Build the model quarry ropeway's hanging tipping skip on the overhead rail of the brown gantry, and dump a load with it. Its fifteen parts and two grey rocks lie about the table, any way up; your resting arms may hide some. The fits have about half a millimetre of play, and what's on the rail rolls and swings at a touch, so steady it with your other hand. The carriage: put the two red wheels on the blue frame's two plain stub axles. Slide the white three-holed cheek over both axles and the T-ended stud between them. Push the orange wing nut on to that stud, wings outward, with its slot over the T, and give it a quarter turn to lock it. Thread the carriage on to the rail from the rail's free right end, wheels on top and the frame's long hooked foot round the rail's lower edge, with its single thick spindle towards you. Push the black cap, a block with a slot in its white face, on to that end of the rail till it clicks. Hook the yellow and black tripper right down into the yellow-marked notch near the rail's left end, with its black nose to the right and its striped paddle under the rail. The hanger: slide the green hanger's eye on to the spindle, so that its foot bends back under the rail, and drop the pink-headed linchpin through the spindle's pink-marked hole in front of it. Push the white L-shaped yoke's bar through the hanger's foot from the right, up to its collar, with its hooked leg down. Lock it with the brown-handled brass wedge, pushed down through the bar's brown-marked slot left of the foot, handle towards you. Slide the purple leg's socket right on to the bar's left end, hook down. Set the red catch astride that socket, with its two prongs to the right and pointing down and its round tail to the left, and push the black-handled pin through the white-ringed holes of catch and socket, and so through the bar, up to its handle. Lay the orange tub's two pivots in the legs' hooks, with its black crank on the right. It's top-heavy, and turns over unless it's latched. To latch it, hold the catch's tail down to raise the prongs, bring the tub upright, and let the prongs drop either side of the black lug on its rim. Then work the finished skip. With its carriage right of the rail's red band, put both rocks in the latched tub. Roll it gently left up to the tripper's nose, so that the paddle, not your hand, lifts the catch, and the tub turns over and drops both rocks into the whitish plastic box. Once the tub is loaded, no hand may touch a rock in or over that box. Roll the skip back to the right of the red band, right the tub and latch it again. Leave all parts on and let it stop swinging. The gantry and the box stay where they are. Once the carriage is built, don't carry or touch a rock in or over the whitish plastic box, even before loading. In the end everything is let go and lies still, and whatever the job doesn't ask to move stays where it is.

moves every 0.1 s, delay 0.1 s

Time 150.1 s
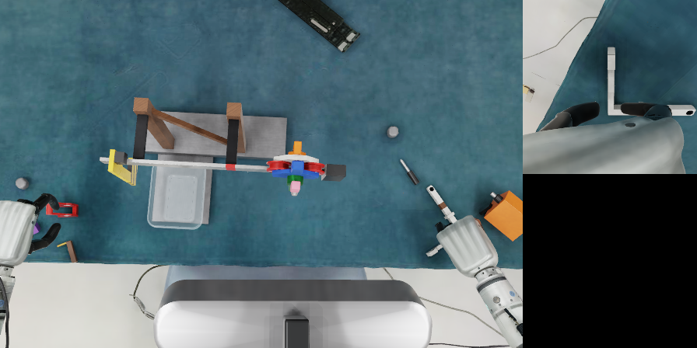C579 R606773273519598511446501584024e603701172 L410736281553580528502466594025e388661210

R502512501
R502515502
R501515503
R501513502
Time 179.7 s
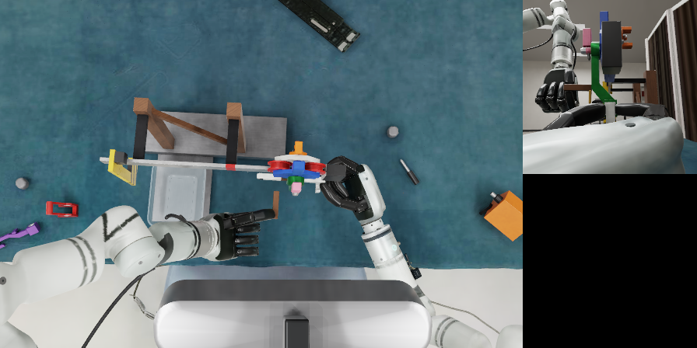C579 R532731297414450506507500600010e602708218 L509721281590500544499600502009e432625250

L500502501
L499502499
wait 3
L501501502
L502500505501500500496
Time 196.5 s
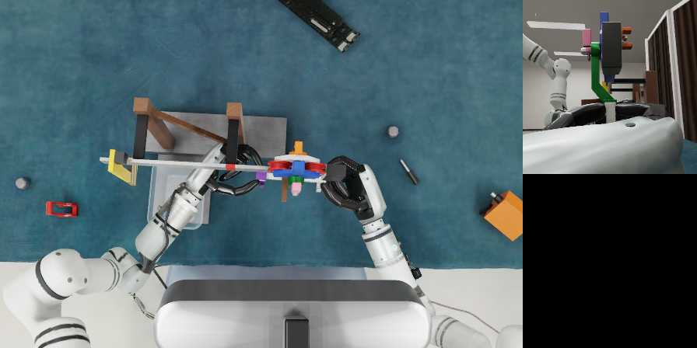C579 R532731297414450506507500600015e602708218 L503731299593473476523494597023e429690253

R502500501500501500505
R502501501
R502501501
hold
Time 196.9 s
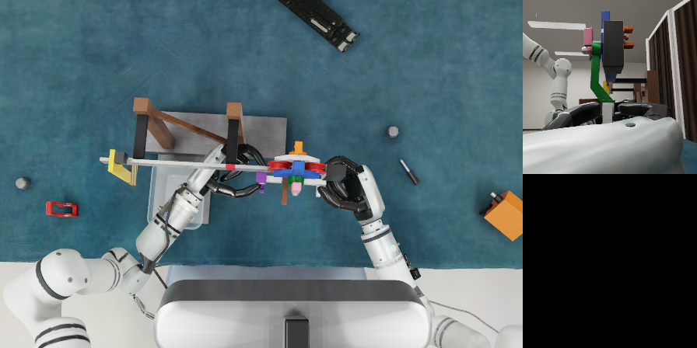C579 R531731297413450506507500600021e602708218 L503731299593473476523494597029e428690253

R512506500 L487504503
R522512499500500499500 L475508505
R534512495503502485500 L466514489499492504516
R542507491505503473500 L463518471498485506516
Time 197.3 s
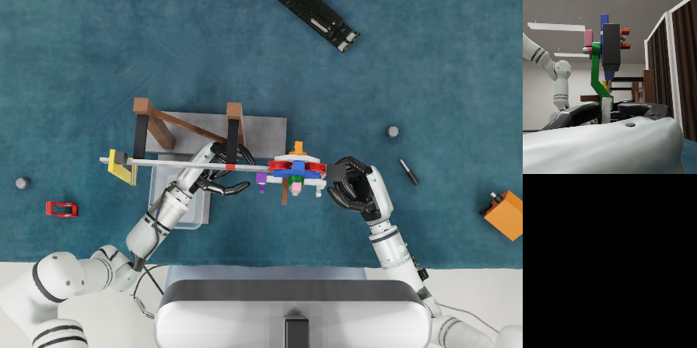C579 R537734296412453506508499600021e604706217 L497733299594474478521494598032e426691251

R549501490505504469500 L458522465496481507509
R549500489506504467500 L454526468497480509500
R550499489506504467500 L451529472498481513500
R549499489506504467500 L450530476499483517500
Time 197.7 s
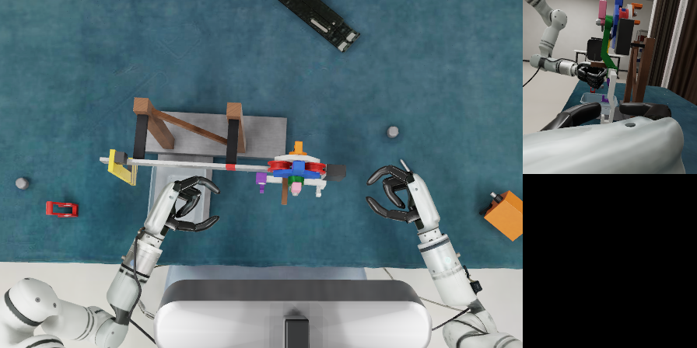C579 R556736292401497510510486598021e617692209 L480743285599488503497498600041e415695241

R548499489506504466500 L448527484498486522500
R548499489506504466500 L446525491497488526500
R548499489506505467500 L445520498496491529500e479479493
R548500490506505468500 L446518500495494531500e481473499
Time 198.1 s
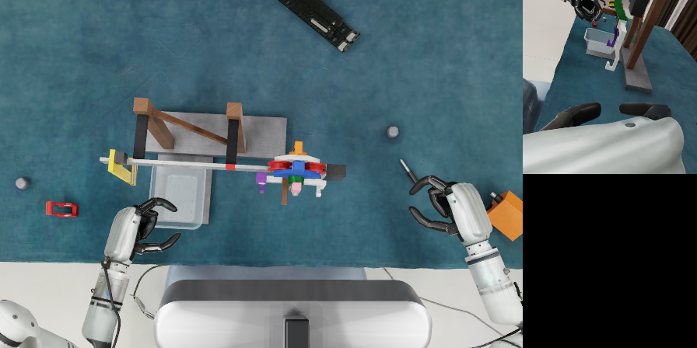C579 R576736288412545517505472596021e624677200 L459754279595524521480495598041e408694235

R544499490505504470500e504474487 L445513503494497531500
R541499491505504472500e502478489 L446510505492499531500
R533499492504503477500 L445506508492502532500
R528500493503503481500 L445504509492503532500
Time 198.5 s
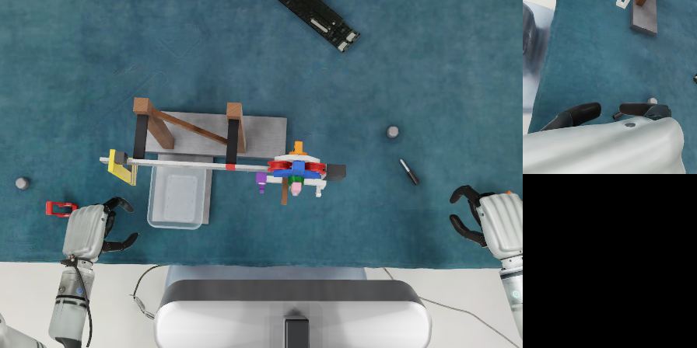C579 R594736284441576527496464593021e626667194 L436760281573566519479494598041e403680237

R521499495503502486500 L444502511492504532500
R516499496503502490500 L445500511492505531500
R509499499502501494500 L448498511494505528500
R502499500 L452497510495505526500e504480506
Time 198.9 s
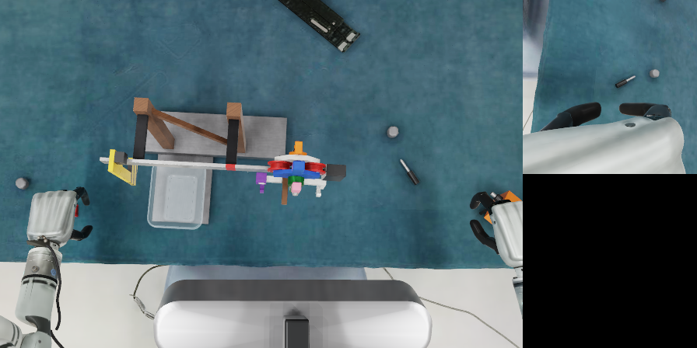C579 R602736282457585531492462592021e625665191 L413761285536593507488497599041e404666244

L459497509497504522500e503486504
L465496508498503517500
L474498505498503513500
L480497505499502510500
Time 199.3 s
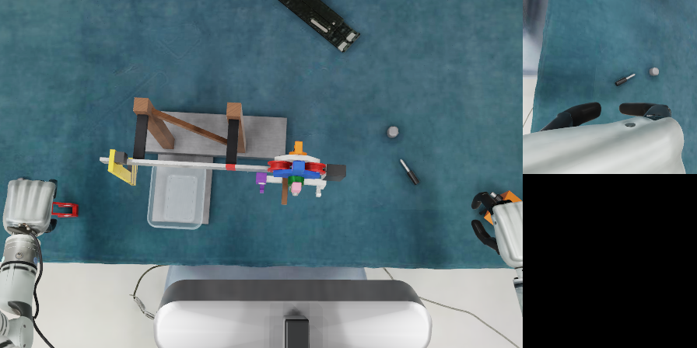C579 R603736282458585532492462592021e625665190 L397760288507600501495499600041e406661246

L490499503499501505500
L497499501
L499500500
hold
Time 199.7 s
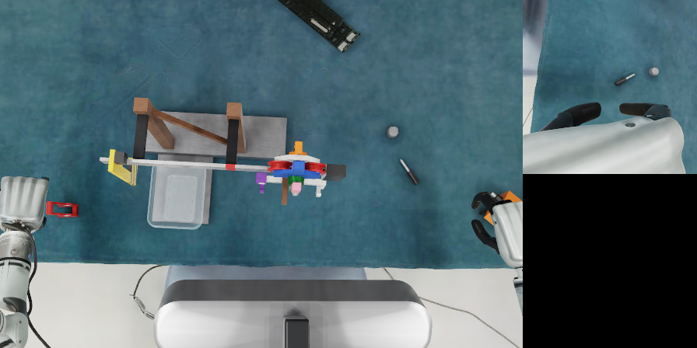C579 R603736282458585532492461592021e625665190 L393759289500600500496500600041e406661247

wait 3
L500506501
L501513501
L501517499
L501517498
L500515499
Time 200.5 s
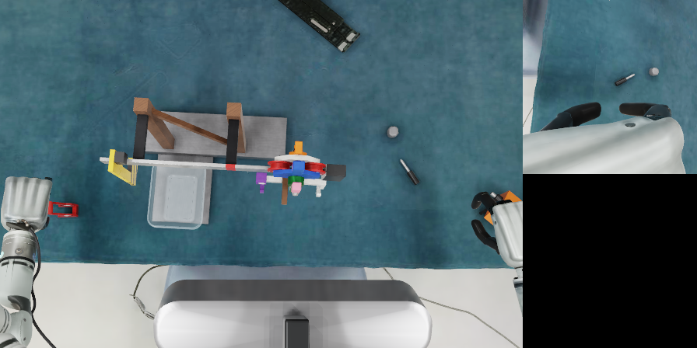C579 R603736282458585532492461592021e625665190 L393764289500600500496500600041e407665247

L501513499
L500507499500500500465
L500502499500500500465
L500500499500500500486
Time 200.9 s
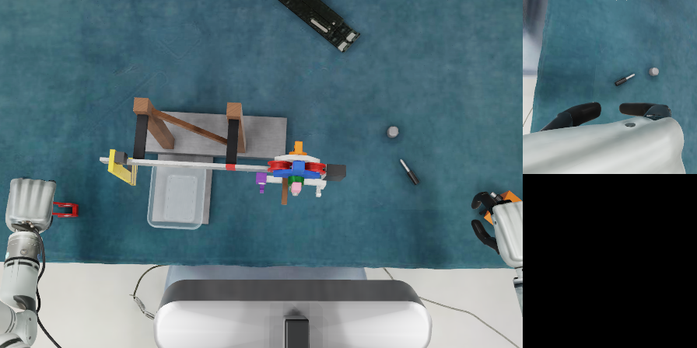C579 R603736282458585532492461592021e625665190 L394768289500600500496500600027e407669246

L500500499500500500490
L500500500500500500490
L500500500500500500490
L500493499
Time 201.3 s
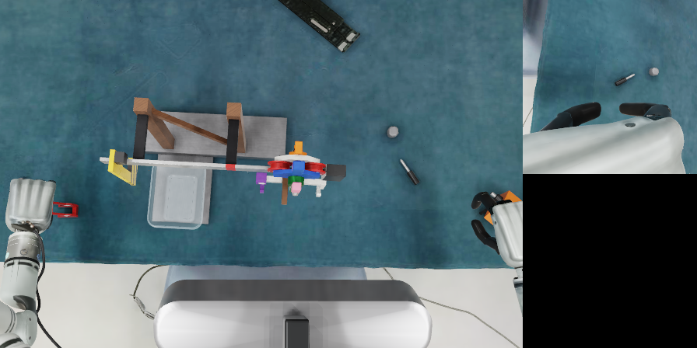C579 R603736282458585532492461592021e625665190 L394768289500600500496500600026e407668246

L500485500
L500479502
L500478503
L500487502
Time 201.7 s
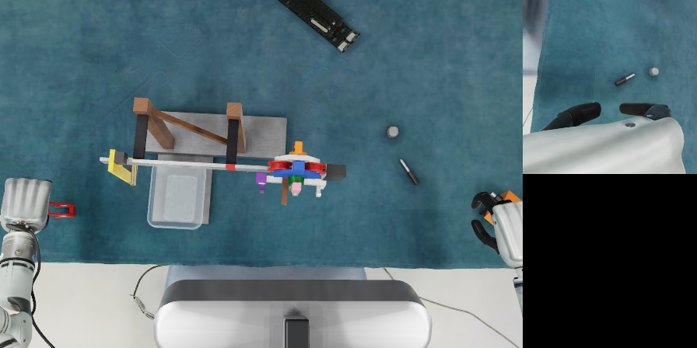C579 R603736282458585532492461592021e625665190 L394762288500600500496500600026e406663247

L500495502
L501500500
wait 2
L510497495503502494490
L519495490506504489490
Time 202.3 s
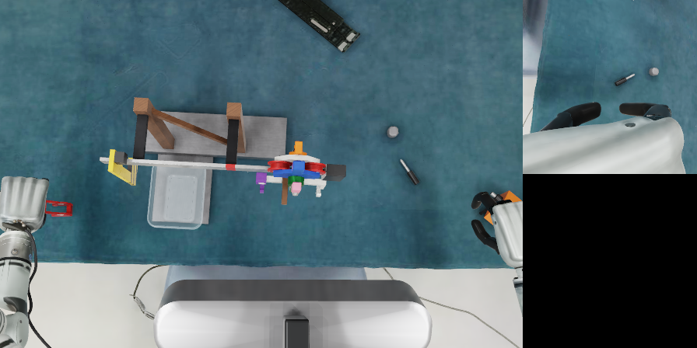C579 R603736282458585532492461592021e625665190 L394759289502600501497499600026e406661246

L530491483508503482490
L541488480508503476490
L550485481507501472490
L554484483505498471490
